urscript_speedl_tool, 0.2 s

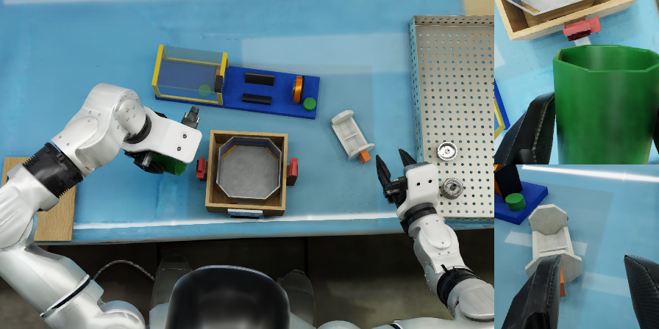R 250 876 225, -26 35 90, 96 2 27, 38. L -125 793 209, 25 96 -9, -34 0 -94, 52. Camera 955, 0 97 24, 100 0 0

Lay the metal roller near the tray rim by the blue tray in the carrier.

speedl(in_tool([0.026, 0.115, -0.036, -0.28, -0.35, 0.13]), a=5) # right
rq_move(124) # right
speedl(in_tool([0.000, 0.000, 0.000, 0.00, 0.00, 0.00]), a=5) # left
rq_move(132) # left
